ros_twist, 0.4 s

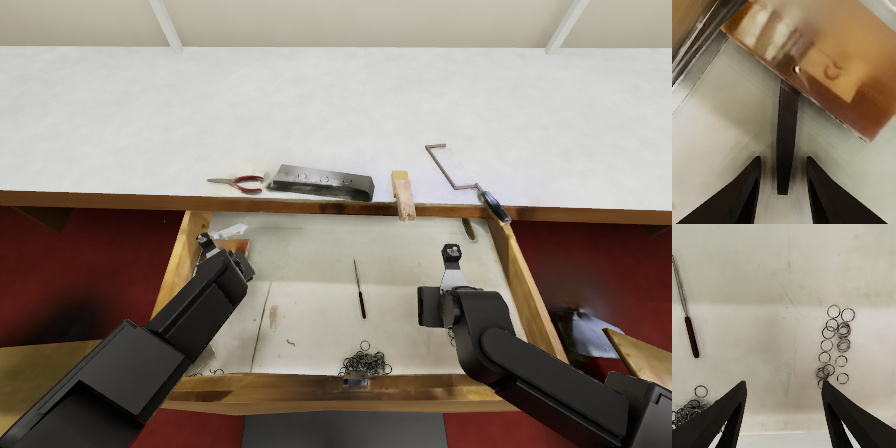R 371 -175 124, 30 -2 -95, -3 -100 2, 59. L 460 273 13, 21 16 -96, 61 -79 0, 35. Base. Camera 219 24 710, 49 0 -87, 0 -100 0

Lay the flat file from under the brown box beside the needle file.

right_twist: {linear: {x: 0.000, y: 0.000, z: 0.000}, angular: {x: 0.00, y: 0.00, z: 0.00}}
right_gripper: {position: 0.060}
left_twist: {linear: {x: 0.003, y: 0.000, z: 0.001}, angular: {x: -0.01, y: -0.01, z: -0.01}}
left_gripper: {position: 0.000}
cmd_vel: {linear: {x: 0.000, y: 0.000}, angular: {z: 0.000}}
